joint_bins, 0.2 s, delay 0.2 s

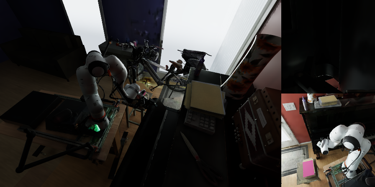R joints 43 1 -9 -152 -120 137 64, 201 -472 172, -13 -85 -51, 8 50 -86, 88. Camera -556 -518 1102, 69 17 -70, 23 -97 0

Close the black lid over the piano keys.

129 131 129 126 128 126 132 254
